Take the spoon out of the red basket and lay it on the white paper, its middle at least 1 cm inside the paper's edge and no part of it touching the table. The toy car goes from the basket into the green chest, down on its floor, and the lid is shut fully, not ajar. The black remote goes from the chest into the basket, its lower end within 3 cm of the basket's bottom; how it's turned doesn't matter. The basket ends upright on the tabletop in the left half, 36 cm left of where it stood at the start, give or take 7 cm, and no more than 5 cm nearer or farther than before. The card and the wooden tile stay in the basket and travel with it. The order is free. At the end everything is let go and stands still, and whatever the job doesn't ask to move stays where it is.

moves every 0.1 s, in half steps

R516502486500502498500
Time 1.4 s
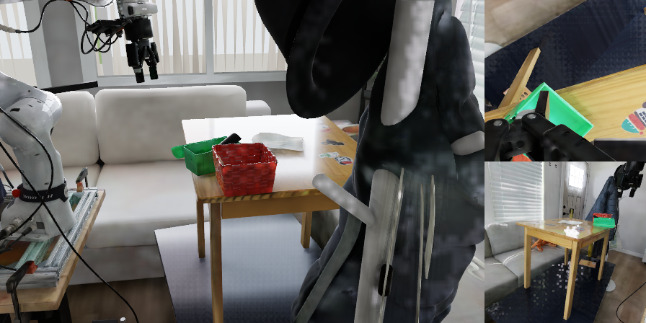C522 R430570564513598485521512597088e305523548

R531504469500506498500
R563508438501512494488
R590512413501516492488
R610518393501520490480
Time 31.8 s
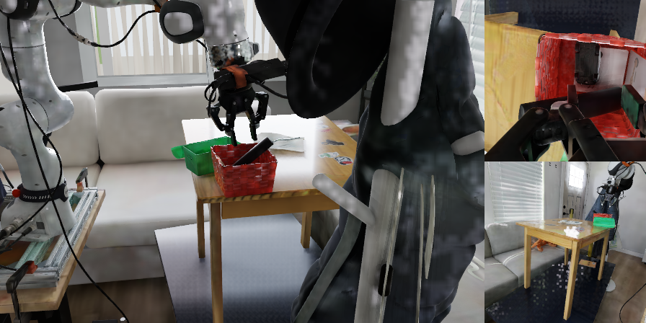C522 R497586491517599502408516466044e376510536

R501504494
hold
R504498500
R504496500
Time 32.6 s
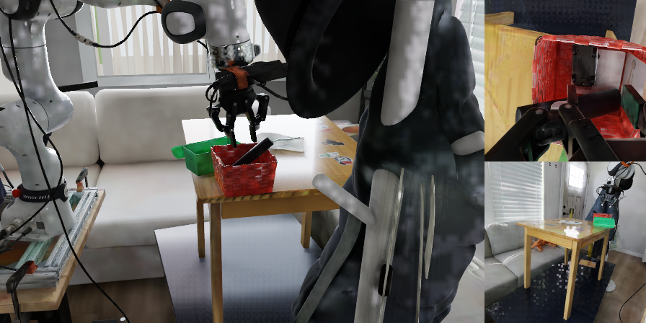C522 R497586490515599502407515465044e377510536

hold
hold
hold
hold
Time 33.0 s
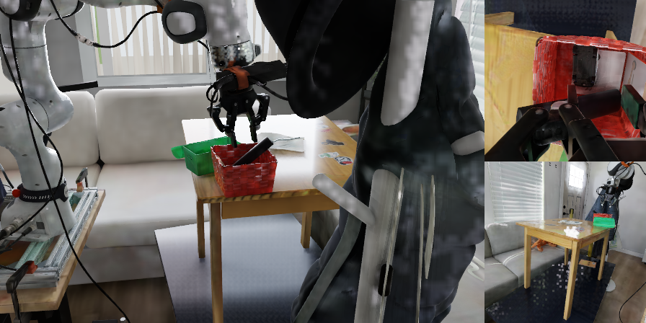C522 R497586490515599502407515465044e378511535

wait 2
R504520500
R508542501
R514570501500500498500
R518590502
R518598502
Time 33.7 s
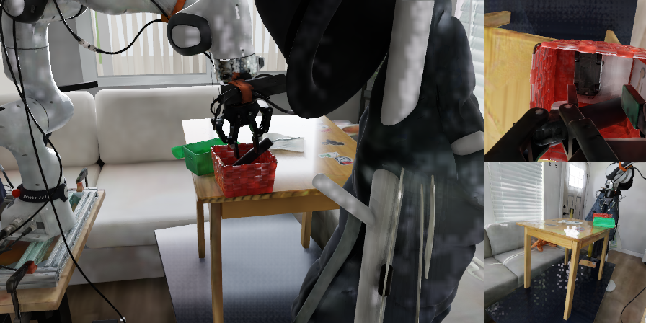C522 R499595490514599502407513465044e380512534

R516596504
R512580503
R510566503499500494500
R508550505499500494500
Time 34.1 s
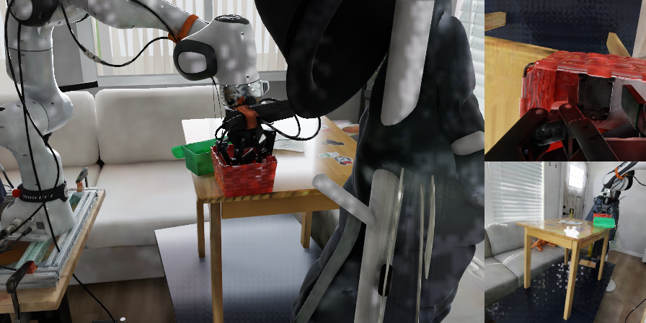C522 R501607490513599502407513465044e385514533

R506540505499500494500
R504528504499500494500
R504520504501500494500
R502516504501500494491
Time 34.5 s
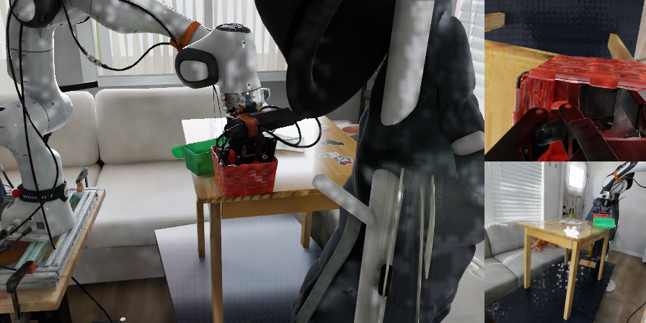C522 R501611490513599502407513465043e386514532

R502516504501500494491
R502516504501500494493
R502512504501500494500
R502510504501500494500
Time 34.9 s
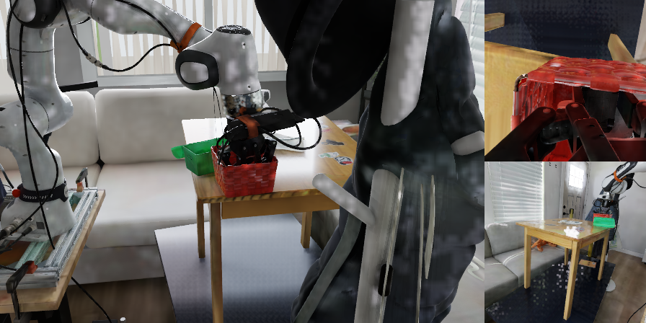C522 R501611490513599502407513465035e386514532

R502510504501500494500
R502510504501500494465
R502508504501500494465
R502508504501500494466
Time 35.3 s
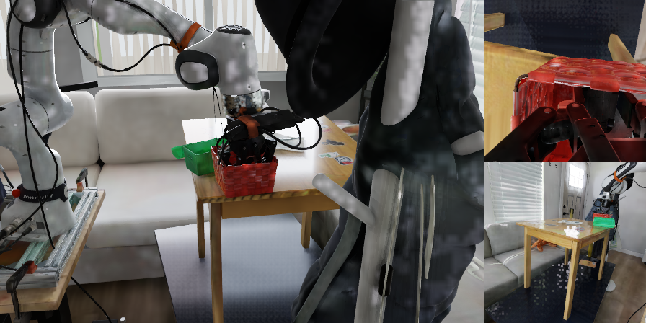C522 R501611490513599502407513465034e386514532

R502508504501500494490
R502508504501500494490
R502508504501500494490
R499510506501500494490
R497510506
